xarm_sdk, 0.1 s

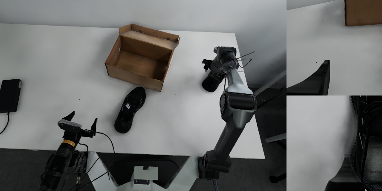R 469 -360 84, 20 -13 -97, -52 -86 1, 54. L 170 272 121, 91 -15 -38, -21 -97 -13, 100. Camera -48 8 882, 41 0 -91, 4 -100 2
right.set_servo_cartesian([468.9, -359.8, 84.2, 179.6, -13.9, -31.1])
right.set_gripper_position(458)
left.set_servo_cartesian([169.9, 272.2, 120.7, -161.4, -66.1, -29.5])
left.set_gripper_position(850)

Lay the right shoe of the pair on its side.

right.set_servo_cartesian([468.8, -356.6, 70.9, 179.8, -13.8, -30.7])
right.set_gripper_position(456)
